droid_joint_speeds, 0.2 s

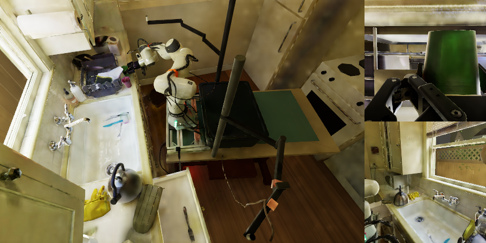R joints -107 82 56 -85 28 140 -122, 473 -577 248, 93 20 -30, -21 98 1, 69. Camera -10 757 1273, -3 -58 -81, -100 4 0

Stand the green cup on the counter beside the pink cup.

[0.06, -0.03, -0.08, 0.04, 0.13, -0.03, -0.08, 0.67]
